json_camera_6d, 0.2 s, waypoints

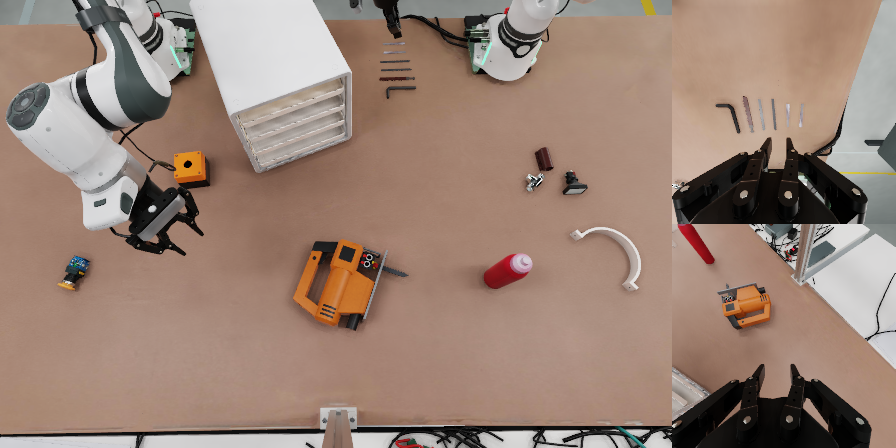R -292 32 791, 31 53 79, -60 75 -27, 45. L 177 -562 1158, 35 30 88, -2 -94 33, 27. Camera 1010, -1 -34 -94
{"right": {"position": [-0.292, 0.032, 0.791], "rotation": [0.735, 0.395, -0.551, -0.604, 0.751, -0.267], "gripper": 0.045}, "left": {"position": [0.177, -0.562, 1.158], "rotation": [-0.935, 0.139, 0.326, -0.024, -0.942, 0.334], "gripper": 0.027}}

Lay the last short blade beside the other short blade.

{"right": {"position": [-0.292, 0.032, 0.791], "rotation": [0.735, 0.395, -0.551, -0.604, 0.751, -0.267], "gripper": 0.045}, "left": {"position": [0.176, -0.561, 1.160], "rotation": [-0.935, 0.141, 0.327, -0.026, -0.943, 0.331], "gripper": 0.027}}
